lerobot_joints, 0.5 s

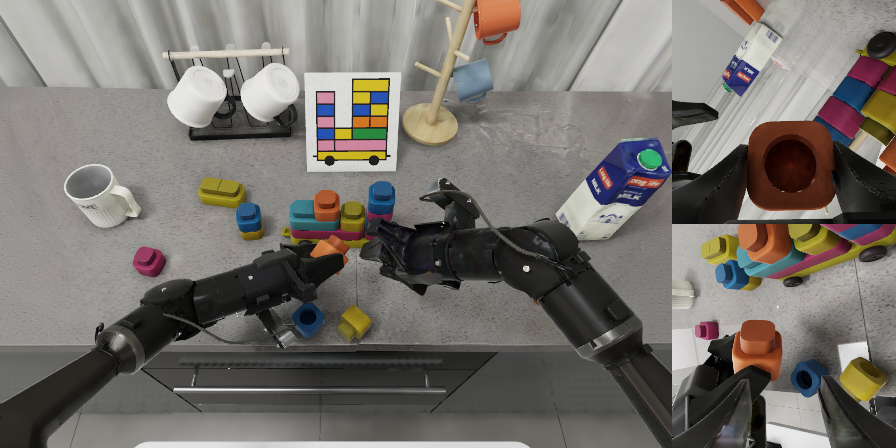R joints 26 76 -75 25 56 38, 277 -65 190, 37 58 -72, -15 -73 -66, 44. L joints -28 82 -43 66 -43 92, 301 11 145, 44 -88 -19, 66 46 -60, 41. Camera -3 5 697, 55 -1 -84, 0 -100 1
{"right_j1.pos": 25.6, "right_j2.pos": 76.4, "right_j3.pos": -74.9, "right_j4.pos": 24.7, "right_j5.pos": 56.0, "right_j6.pos": 38.3, "right_grip.pos": 45, "left_j1.pos": -27.7, "left_j2.pos": 82.1, "left_j3.pos": -43.3, "left_j4.pos": 66.1, "left_j5.pos": -43.3, "left_j6.pos": 91.7, "left_grip.pos": 42}

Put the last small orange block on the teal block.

{"right_j1.pos": 25.0, "right_j2.pos": 77.6, "right_j3.pos": -74.9, "right_j4.pos": 29.8, "right_j5.pos": 54.0, "right_j6.pos": 40.0, "right_grip.pos": 46, "left_j1.pos": -28.3, "left_j2.pos": 82.0, "left_j3.pos": -42.8, "left_j4.pos": 68.4, "left_j5.pos": -47.1, "left_j6.pos": 92.7, "left_grip.pos": 0}
